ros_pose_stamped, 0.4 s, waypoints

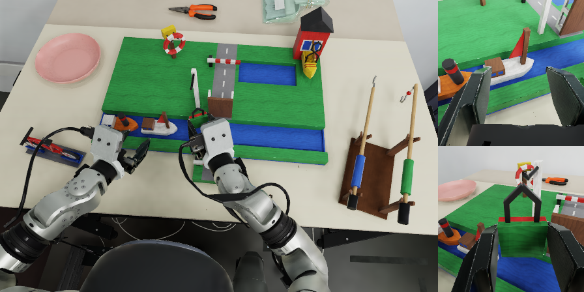R 371 32 147, 87 49 -8, 49 -87 -5, 37. L 333 170 110, 88 -30 -37, -32 -95 0, 48. Camera 79 -37 660, 42 4 -91, 9 -100 0
right_pose: {position: {x: 0.3706, y: 0.0324, z: 0.1470}, orientation: {x: -0.716, y: -0.170, z: -0.650, w: 0.190}}
right_gripper: {position: 0.0375}
left_pose: {position: {x: 0.3333, y: 0.1698, z: 0.1102}, orientation: {x: 0.815, y: -0.135, z: 0.555, w: 0.093}}
left_gripper: {position: 0.0478}

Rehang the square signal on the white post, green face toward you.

right_pose: {position: {x: 0.3954, y: 0.0462, z: 0.1469}, orientation: {x: -0.733, y: -0.093, z: -0.666, w: 0.101}}
right_gripper: {position: 0.0000}
left_pose: {position: {x: 0.3776, y: 0.2549, z: 0.0846}, orientation: {x: 0.895, y: -0.033, z: 0.444, w: 0.023}}
left_gripper: {position: 0.0474}
